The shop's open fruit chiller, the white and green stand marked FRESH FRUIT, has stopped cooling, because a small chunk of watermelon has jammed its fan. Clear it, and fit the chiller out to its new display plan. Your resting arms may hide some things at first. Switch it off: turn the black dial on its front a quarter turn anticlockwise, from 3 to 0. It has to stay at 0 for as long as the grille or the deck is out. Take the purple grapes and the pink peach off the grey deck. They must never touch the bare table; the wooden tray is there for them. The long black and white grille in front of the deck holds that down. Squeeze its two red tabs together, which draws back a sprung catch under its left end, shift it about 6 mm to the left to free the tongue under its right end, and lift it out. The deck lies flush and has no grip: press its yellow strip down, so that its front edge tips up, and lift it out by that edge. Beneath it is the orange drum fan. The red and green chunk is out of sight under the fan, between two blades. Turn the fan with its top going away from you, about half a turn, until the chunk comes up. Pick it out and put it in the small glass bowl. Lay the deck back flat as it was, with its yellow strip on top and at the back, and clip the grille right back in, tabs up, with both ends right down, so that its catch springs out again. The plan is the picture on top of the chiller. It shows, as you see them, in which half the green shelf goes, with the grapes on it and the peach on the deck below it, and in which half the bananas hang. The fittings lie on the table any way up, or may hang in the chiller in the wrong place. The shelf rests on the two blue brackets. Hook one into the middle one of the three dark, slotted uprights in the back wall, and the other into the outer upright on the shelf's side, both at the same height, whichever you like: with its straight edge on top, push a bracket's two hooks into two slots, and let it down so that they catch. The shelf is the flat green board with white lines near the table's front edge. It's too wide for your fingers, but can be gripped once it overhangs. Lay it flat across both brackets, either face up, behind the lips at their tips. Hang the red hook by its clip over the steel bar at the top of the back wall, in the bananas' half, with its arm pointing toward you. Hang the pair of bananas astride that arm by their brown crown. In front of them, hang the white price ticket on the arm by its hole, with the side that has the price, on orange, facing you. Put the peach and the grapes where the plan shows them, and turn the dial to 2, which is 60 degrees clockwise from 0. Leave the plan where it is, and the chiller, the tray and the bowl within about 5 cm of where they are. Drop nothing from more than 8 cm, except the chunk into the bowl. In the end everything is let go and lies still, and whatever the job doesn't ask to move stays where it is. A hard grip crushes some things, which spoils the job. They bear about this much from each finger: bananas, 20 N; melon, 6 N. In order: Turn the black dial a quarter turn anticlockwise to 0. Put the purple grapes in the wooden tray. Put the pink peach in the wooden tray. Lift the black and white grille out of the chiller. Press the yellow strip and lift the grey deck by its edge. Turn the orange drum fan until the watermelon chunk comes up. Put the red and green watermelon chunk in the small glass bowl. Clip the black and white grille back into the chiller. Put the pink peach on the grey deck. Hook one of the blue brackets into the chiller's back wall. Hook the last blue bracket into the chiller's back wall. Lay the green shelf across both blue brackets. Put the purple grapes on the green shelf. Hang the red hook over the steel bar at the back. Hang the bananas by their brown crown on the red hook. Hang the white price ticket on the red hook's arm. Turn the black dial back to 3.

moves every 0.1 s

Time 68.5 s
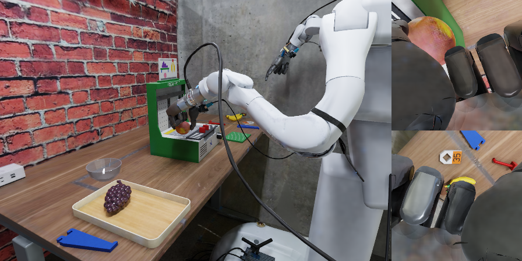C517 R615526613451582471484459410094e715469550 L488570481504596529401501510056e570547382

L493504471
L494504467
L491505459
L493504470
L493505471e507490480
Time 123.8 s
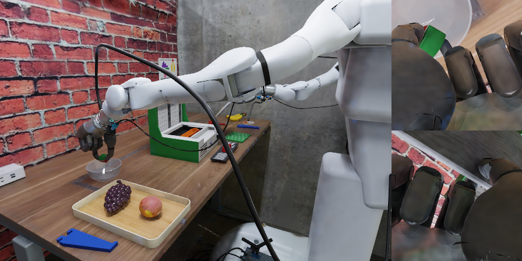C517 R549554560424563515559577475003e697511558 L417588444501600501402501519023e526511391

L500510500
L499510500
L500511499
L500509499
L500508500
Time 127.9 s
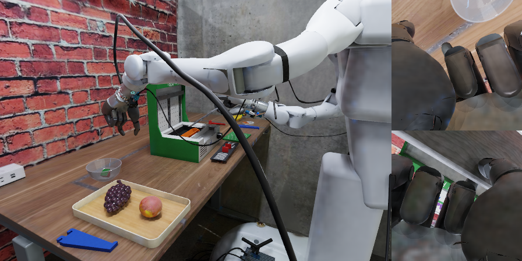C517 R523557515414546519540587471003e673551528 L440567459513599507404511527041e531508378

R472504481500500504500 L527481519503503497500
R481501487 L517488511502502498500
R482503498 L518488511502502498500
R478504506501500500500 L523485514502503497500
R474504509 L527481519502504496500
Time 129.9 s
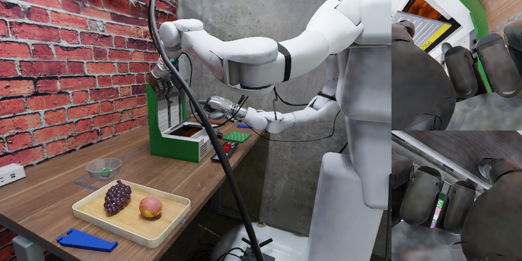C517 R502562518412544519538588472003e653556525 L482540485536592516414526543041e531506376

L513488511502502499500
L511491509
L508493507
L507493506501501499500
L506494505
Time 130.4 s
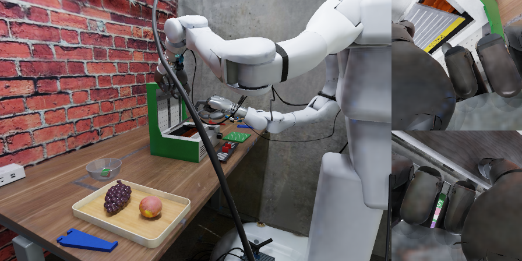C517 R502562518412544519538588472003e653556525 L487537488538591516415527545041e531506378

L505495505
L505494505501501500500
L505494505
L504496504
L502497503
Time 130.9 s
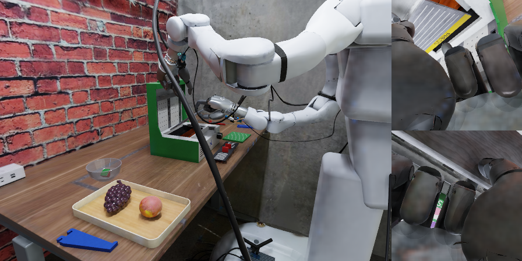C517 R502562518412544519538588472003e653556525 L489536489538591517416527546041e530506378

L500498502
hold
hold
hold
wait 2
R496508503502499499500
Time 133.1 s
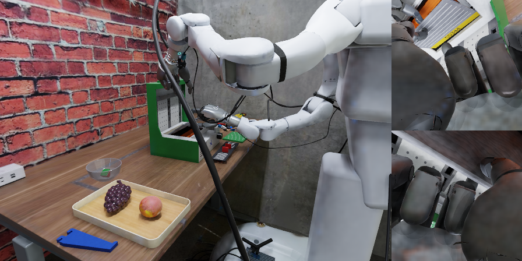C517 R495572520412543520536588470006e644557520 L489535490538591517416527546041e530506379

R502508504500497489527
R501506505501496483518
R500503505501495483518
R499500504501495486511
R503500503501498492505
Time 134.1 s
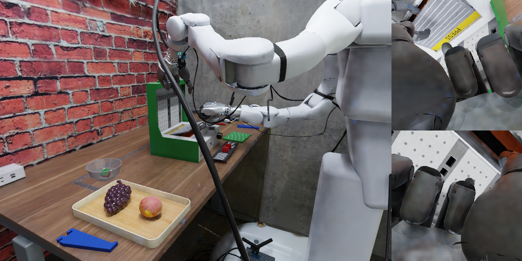C517 R498575520425565515560575474042e650554532 L489535490538591517416527546041e530506379

R514503495
R517501495
R520495493
R521490492
R521482491
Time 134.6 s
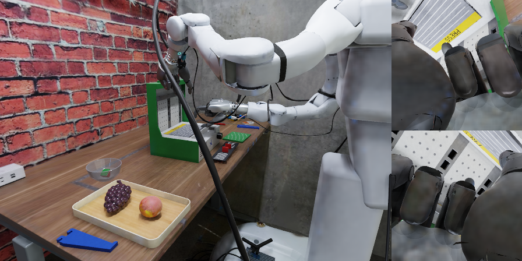C517 R506570517425565515561575474042e657554532 L489535490538591517416527546041e530506379

R521477492
R513486495e509496507
R506498499e503498505
R502505500
R501504500
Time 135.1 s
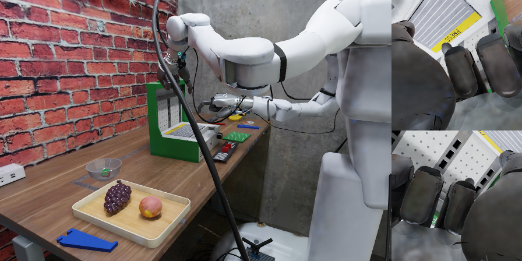C517 R511564515425565515561575474042e660553534 L489535490538591517416527546041e530506379

R501504500
R501504501
R500503501
R500503501
hold
hold
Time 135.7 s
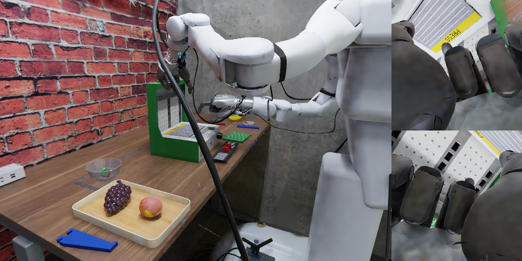C517 R511565515426566514561575474042e661552534 L489535490538591517416527546041e530506379

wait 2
R510500511497503498505 L505505501500504502510
R520501523493506496505 L509510502500508505510
R525501529492508495500 L512514502499510506505
R518501519495505497500 L509510501499507504500
R518500518495505497500 L509510502500507504500
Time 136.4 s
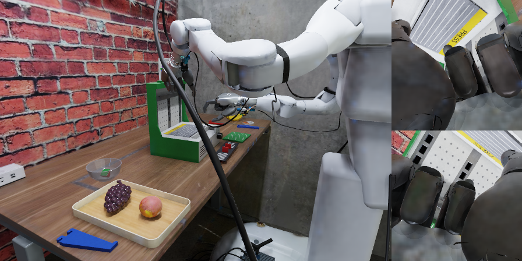C517 R519566524431571514563568461046e667550535 L492538491533594513420520556050e531507377

R522501524493507496500 L510511502500509506500
R525501529492508496500 L513514502499510506500
R517501519495505497500 L510511501499506504500
R518501519495505496500 L510510502499507504511
R522501524493507496500 L511512503500509505511
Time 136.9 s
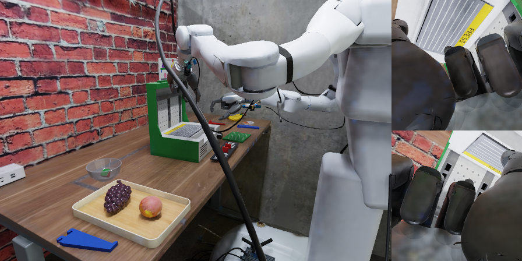C517 R529567535438577513562558447046e674547537 L497543493525597508427513567057e533508376

R525500529492508496500 L513514503500510506505
R517500519495505497500 L509511500499506504500
R517499519495506497500 L510510501499507504500
R522501523493507495500 L510511503500509505500
R526501529492508495500 L513514503499510506500
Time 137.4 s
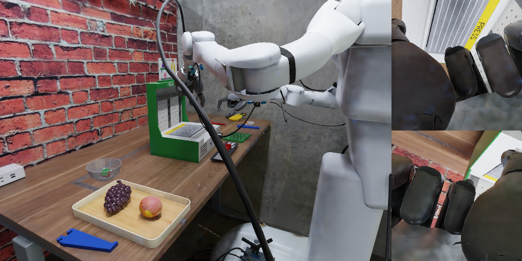C517 R538568545444583510559548435046e680544538 L501547494517598505436507576060e533509375

R517499520495505497500 L509511501499506504500
R517499520495506497500 L511509502500507504511
R522500524493507496500 L511511502500509505511
R525500529492508495500 L514514502499511506506
R516499519495505497500 L509510501499507504500
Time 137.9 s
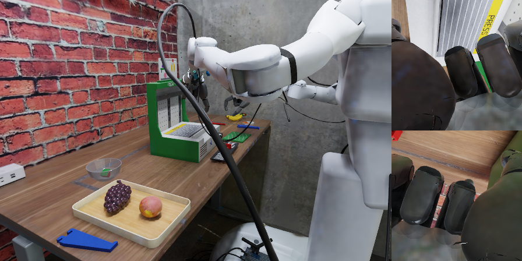C517 R548568557452587505554534423046e686540540 L505552495507600503448502585069e534510375

R516498519495506497500 L509509502500507503500
R521501523493507495500 L511510503500509505500
R524499529492509495500 L513513503499510506500
R524498530493508496500 L514513504499511506506
R525498529493508496500 L515512504500511506506
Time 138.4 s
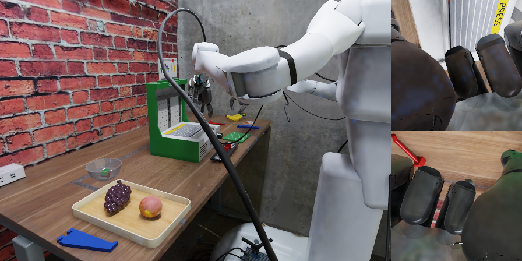C517 R559569569459591499545519413046e689537541 L510558496497600501463498593073e534511376

R526500530493508496500 L513511504500510506500
R516499520496505498500 L509507502500507504500
R517499521496505497500 L511509503500507504500
R522502524494506496500 L512511504500509505500
R526500532494508496500 L517513504500511505500
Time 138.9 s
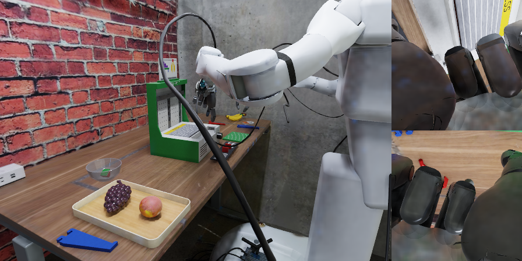C517 R569569580465593493536507407046e692535541 L514563498487599503478495597074e534512377

R518500522496505497500 L512509503500507503500
R517499522496505497500 L511509502500507504500
R522501524493507495500 L513511503500509506500
R525500531493509495500 L517513504499510505500
R515498523496506497500 L513509503499507503500
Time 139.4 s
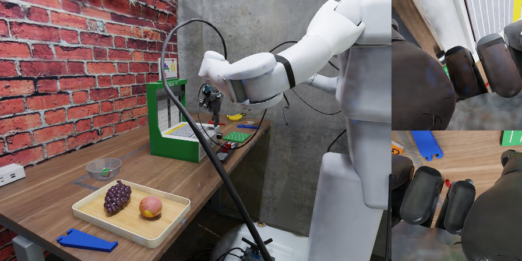C517 R579570591470594486526494404046e693533543 L519568499478598504492494599074e534514378

R516498523496505497500 L511508504500508504500
R521500525493506496500 L511509504500509506500
R524499532493508496500 L515511504500510505500
R516497523496506498500 L512507503500507503500
R516498523496506497500e500489513 L511508503500507504500
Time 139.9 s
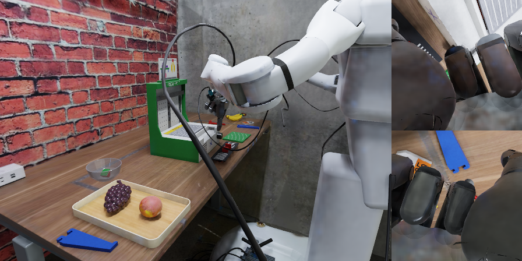C517 R589571602474594479515482403046e692531547 L523572501470595507506494600074e534516380

R520500525493507496500e499485517 L511509504500509506500
R525499532493508495500 L516511504500511505500
R517499522496506497500 L512507503500508503500
R506497511 L514510504500510505500
R501499502e503492505 L516514506500514509500
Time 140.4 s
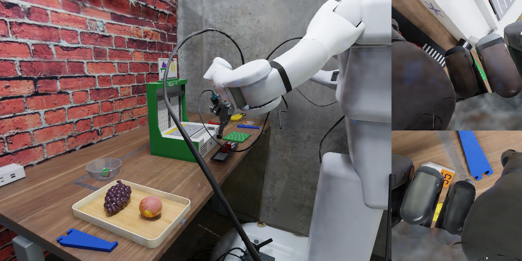C517 R596571611476593473506474404046e691527552 L527578503461591513523496597074e534518382

Re504491505 L522518506500516509500
R502500501 L520517505500515508500
L514511503499509504500
L509510501499504501500
L503511501
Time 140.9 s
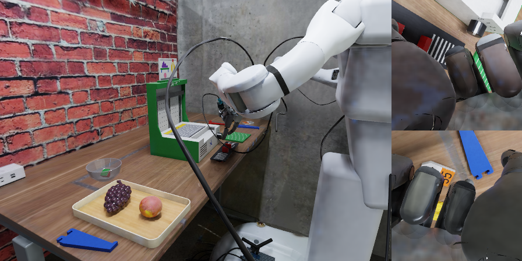C517 R596571611476593473506474404046e692525553 L533583504454587519539500592074e535520385

L503513500
Re503493504 L504512500
Re503492504 L504510500
L503509500
L504509500
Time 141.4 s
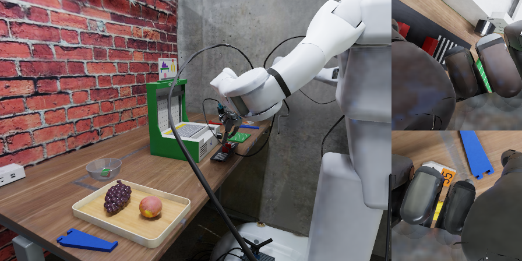C517 R596571611477594474506474404046e693523554 L533589505454587519539500592074e536522385

L503509500
L503507500
L503503499
L502501500
hold
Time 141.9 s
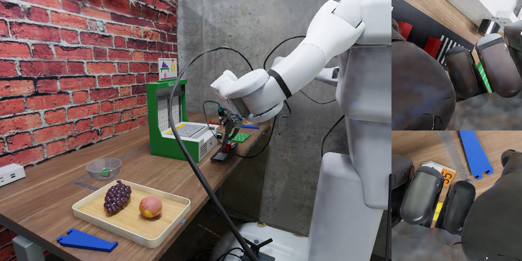C517 R596571611477594473506474404046e693523554 L534591505454587519539500592075e536523385

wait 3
L503509500
L503517501
L505522500
L505521501
L504513500500500499460
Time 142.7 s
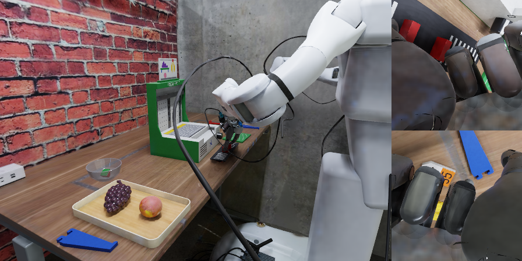C517 R596571611477594473506474404046e693523554 L535598505455587519539500592064e538525386

L503505500500500499460
L500501500500500500460
L499500500500500500463
L499500500500500500463
L499500500500500500463
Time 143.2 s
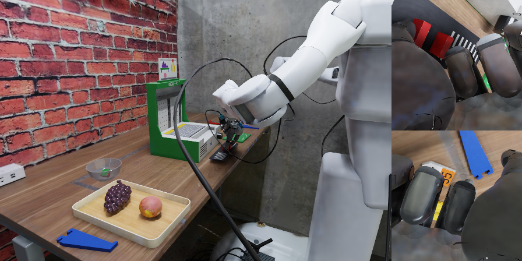C517 R596571611477594473506474404046e693523554 L535599505455587519539500592040e538526386

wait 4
L500494500
L500488500
L499477501
L498470501
L497478502
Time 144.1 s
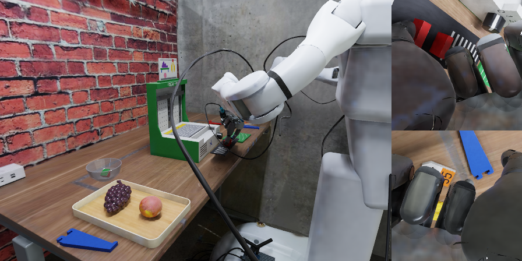C517 R596571611477594473506474404046e693523554 L536592505456588519539500592040e537524386

L497491502
hold
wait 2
L500478498503500504490
L500458497507500508490
L490451502508500510490
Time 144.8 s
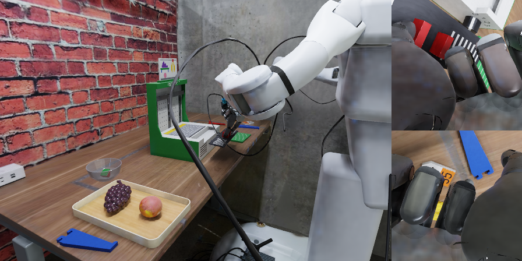C517 R596571611477594473506474404046e693523554 L535580505449583524539497592040e536520382

L481456505505499509490
L471467509503499507490
L466476512502500506490
L468485511501499505490
L470491510501500504490
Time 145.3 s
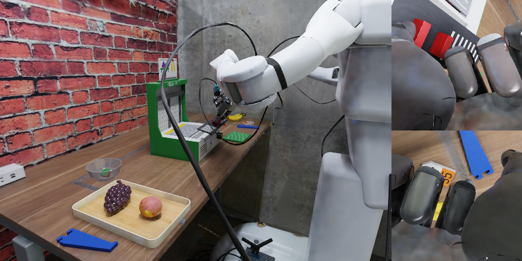C517 R596571611477594473506474404046e693523554 L523568508441577526539498592040e532515383

L474496509500501503490
L478499507500500503490
L483499507
L489500505
L491503504
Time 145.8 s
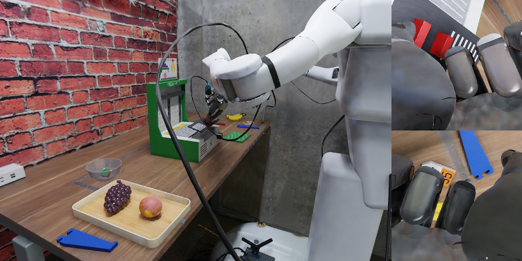C517 R596571611477594473506474404046e693523554 L513567512439574527539499592040e530514387

L493505503
L495506502
L495505503
L495505503
L495505503
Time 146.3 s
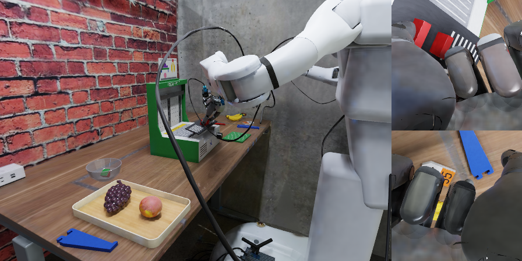C517 R596571611477594473506474404046e693523554 L510570513439574527539499592040e530515388

L496503502
L498501502
hold
hold
hold
L500502501499499499490
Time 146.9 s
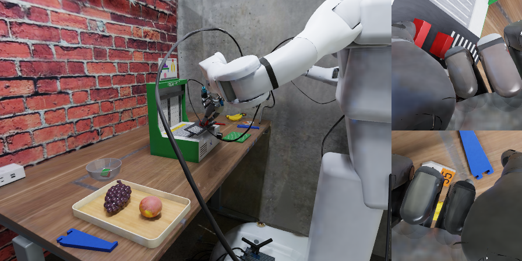C517 R596571611477594473506474404046e693523554 L509571513439574527539499592040e530515389

L501504500498499497490
L501506500
L499507500
L501508500
L502509499
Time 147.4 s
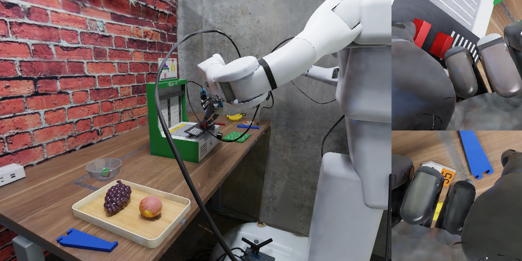C517 R596571611477594473506474404046e693523554 L509573513440576525538500592040e529515390

L507507497
L510504495
L506504497498500494490
L500504500495500488490
L496505502493500485490
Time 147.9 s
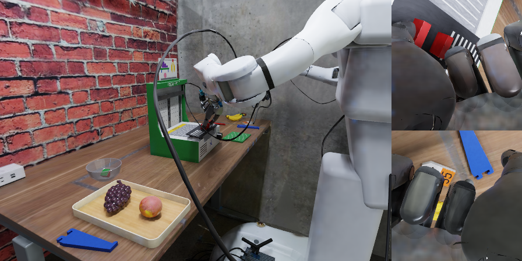C517 R596571611477594473506474404046e693523554 L510575513446581523538499593040e529515392

L496505502493500485490
L497506501496500491490
L498507501498500497490
L499507500
L498508500
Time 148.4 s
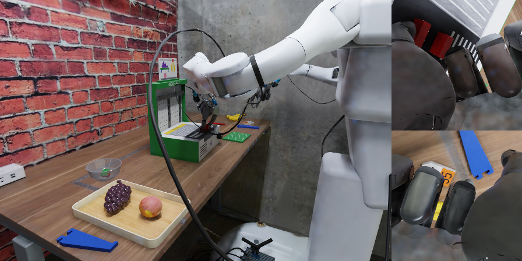C517 R596571611477594473506474404046e693523554 L509578514457589518538500592040e526513399

L499505501
L501502503
L501501504
L501500505
L500500503
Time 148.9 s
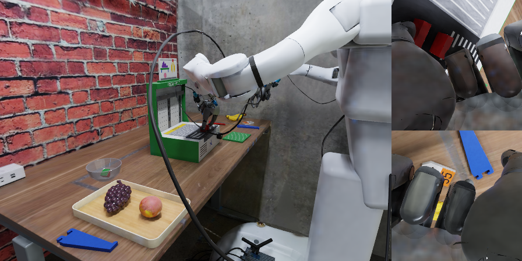C517 R596571611477594473506474404046e693523554 L510578515457589518538500592040e526514400

hold
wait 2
L499501499500500500514
L498501498
L498500498500500500539
L499500497500500500529
